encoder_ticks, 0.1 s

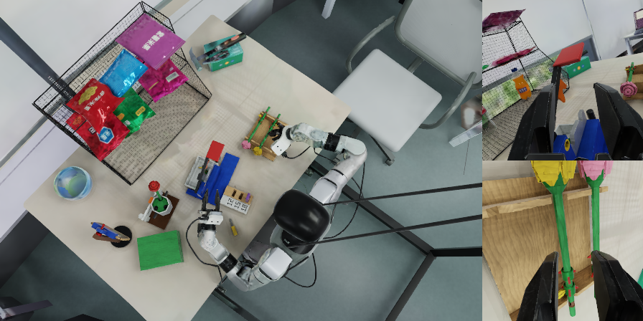R joints 11 -80 -9 -21 -1 10 43, 273 -265 87, 59 16 -79, 80 -2 59, 25. L joints -17 30 -2 -5 -24 -14 -47, 305 68 178, 51 -84 19, -76 -55 -34, 29. Camera 93 189 1331, 17 -23 -96, -80 -60 0
2174,1134,1942,1809,2040,2165,2535,25,1849,2394,2031,1989,1770,1892,1514,29

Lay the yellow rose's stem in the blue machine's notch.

2113,1092,2042,1771,1976,2244,2536,26,1821,2367,1998,2055,1746,1793,1400,30
